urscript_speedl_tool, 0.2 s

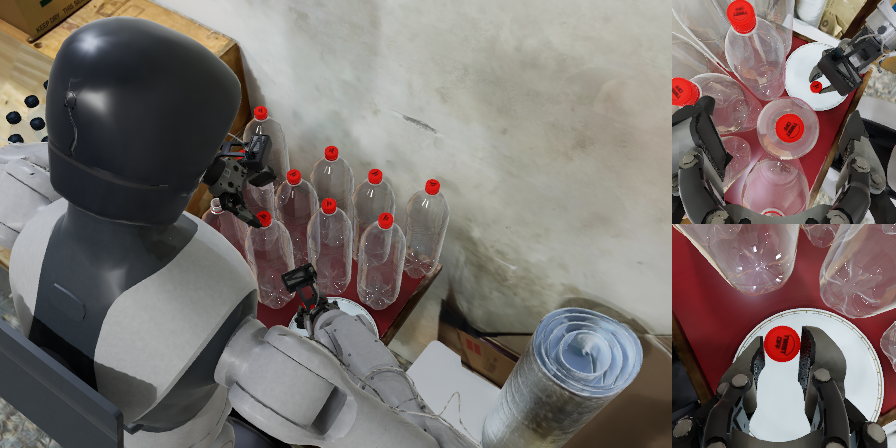R -60 1246 635, -33 69 65, 89 -1 46, 28. L -139 994 730, 74 66 -12, -16 0 -99, 93. Camera 1356, 0 82 57, 100 0 0

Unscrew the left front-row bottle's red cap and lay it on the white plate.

speedl(in_tool([-0.046, 0.009, 0.037, -0.04, -0.01, 0.08]), a=5) # right
rq_move(255) # right
speedl(in_tool([0.005, 0.002, 0.004, -0.01, -0.01, 0.01]), a=5) # left
rq_move(60) # left
